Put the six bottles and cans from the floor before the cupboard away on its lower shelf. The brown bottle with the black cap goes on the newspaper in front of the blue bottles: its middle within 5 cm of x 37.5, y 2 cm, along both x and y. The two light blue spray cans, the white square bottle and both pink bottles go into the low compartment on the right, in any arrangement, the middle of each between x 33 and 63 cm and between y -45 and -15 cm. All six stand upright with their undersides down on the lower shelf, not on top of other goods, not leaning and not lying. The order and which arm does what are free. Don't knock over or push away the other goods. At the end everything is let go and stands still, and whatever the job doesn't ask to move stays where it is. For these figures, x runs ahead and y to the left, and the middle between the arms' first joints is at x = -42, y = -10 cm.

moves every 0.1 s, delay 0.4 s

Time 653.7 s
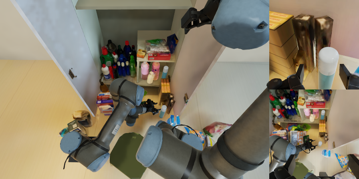C558 R546576360499588547600501500088 L546807399581549531535501406061

hold
L510508502
L519516505
L528522508
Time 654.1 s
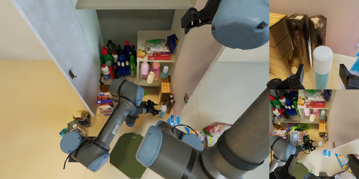C558 R546576360499588547600501500088 L546807398581550531535501406061

L528521508
L526515508
L522509507
L514503505
L509501503
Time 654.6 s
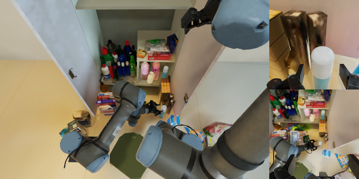C558 R546576360499588547600501500088 L552813400581550531535501406061

L503500501500500500460
L502500501500500500460
L501500500500500500460
L501500500500500500460
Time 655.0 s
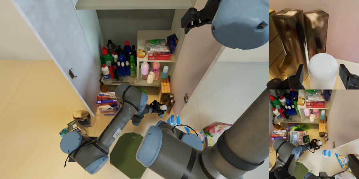C558 R546576360499588547600501500088 L560816403581550531535500406061

L501500500500500500460
L500500500500500500460
hold
hold
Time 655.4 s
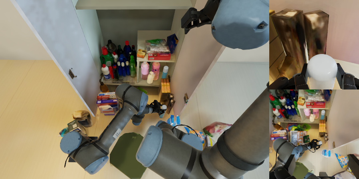C558 R546576360499588547600501500088 L560816403581550531535501406048

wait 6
L496492505500498500490
L492485510500496500490
L479477526500487500490
L470475538500481499490
L466469547500475499490
L468463548500474499490
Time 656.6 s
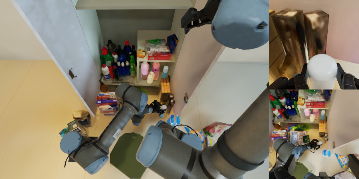C558 R546576360499588547600501500088 L559814404580550532537500407048

L475459552501474500490
L480461554501476500490
L487464558500479500490
L490464560500480499490
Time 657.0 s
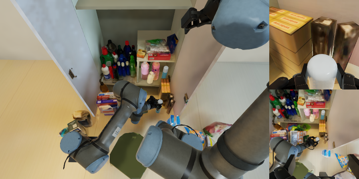C558 R546576360499588547600501500088 L548804419569550553561500421048

L495465561500482499490
L496467562501483499490
L499468561501485500490
L499469561501485500490
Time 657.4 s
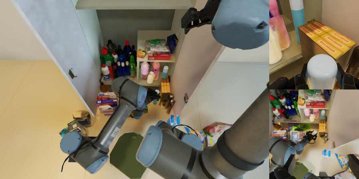C558 R546576360499588547600501500088 L542793436553550568579500438048

L500473551500487500490
L500478541500490499490
L500487522500495499490
L500492511
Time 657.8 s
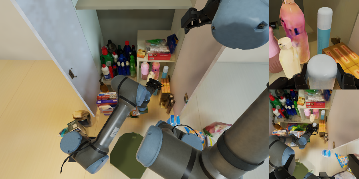C558 R546576360499588547600501500088 L541782460536550579591500458048

L500496502
L500496502
L500496501
L500497501
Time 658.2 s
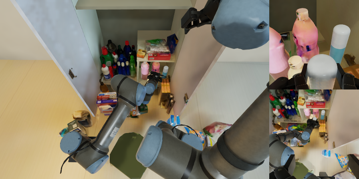C558 R546576360499588547600501500088 L542777470529550581594500466048

hold
hold
hold
L505503513
L509506525
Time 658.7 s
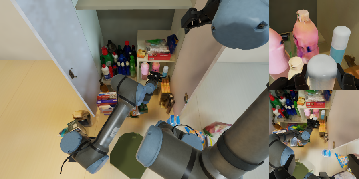C558 R546576360499588547600501500088 L542776470529550582594499466048

L516509538
L518512540
L521510536
L520510529
L513510516
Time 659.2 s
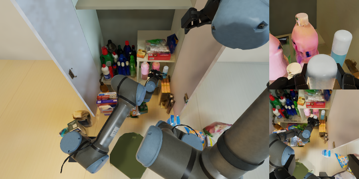C558 R546576360499588547600501500088 L544776476529549582594499467048

L508510506
L502510499
L501509499
L500508499
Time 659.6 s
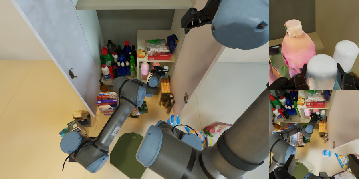C558 R546576360499588547600501500088 L552779490529549582594499467048

L500506499
L500503499
L501503499
L500502499
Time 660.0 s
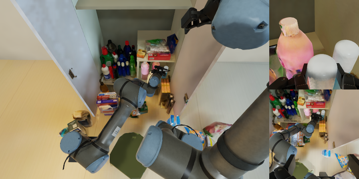C558 R546576360499588547600501500088 L552781490529550582594499467048

L500502499
L500501499
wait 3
L500501499500500501515
L500501499500500501515
L500501499500500500515
L500501500500500500510
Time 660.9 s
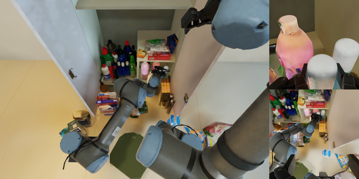C558 R546576360499588547600501500088 L552782490529550582594499467048

hold
hold
hold
hold
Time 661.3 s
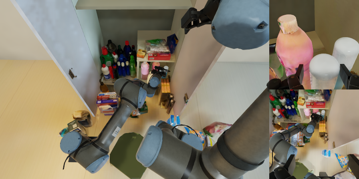C558 R546576360499588547600501500088 L552782489529550582594500466063

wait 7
L496498487
L491497474
L480495460500498500500
L473493458500496499500
L454495464500491499500
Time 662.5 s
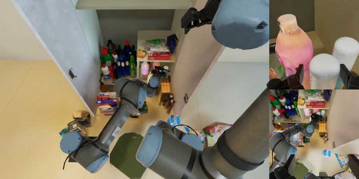C558 R546576360499588547600501500088 L552783489529550582594500466063

L441496472500488499500
L430498480501484500494
L429499482500482500494
L429500485500480500493
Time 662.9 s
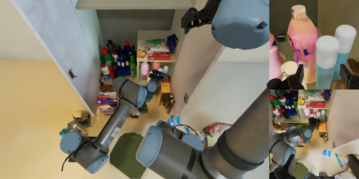C558 R546576360499588547600501500088 L544782476526550583595500470063

L428500486500479500500
L427501487501478500500
L427502488500477500500
L427503489500475499500
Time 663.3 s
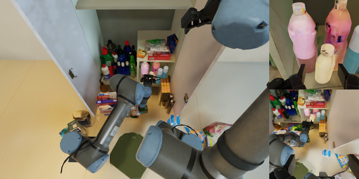C558 R546576360499588547600501500088 L516782468507550586600500492056

L427503491500473499500
L426505492500472500500
L426505493500471500500
L426506494500470500500
